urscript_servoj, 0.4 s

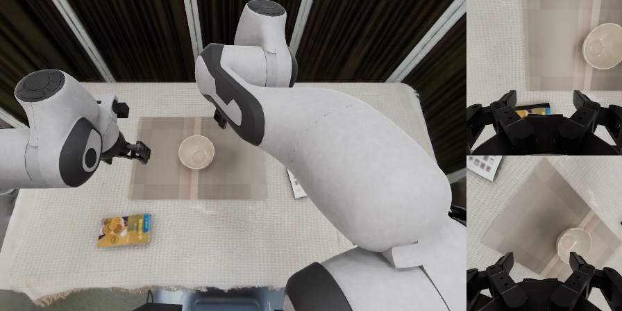R joints 19 33 -1 -90 14 116 104, 624 -3 177, -15 17 -97, -65 72 23, 85. L joints 2 -2 0 -139 0 136 -45, 480 272 194, 0 0 -100, 4 -100 0, 85. Camera 260 -22 842, 35 2 -94, 5 -100 -1
servoj([0.3251, 0.5677, -0.0159, -1.5733, 0.2405, 2.0316, 1.8116]) # right
rq_move(0) # right
servoj([0.0391, -0.0416, 0.0059, -2.4246, -0.0042, 2.3778, -0.7778]) # left
rq_move(0) # left

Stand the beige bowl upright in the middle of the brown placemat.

halt
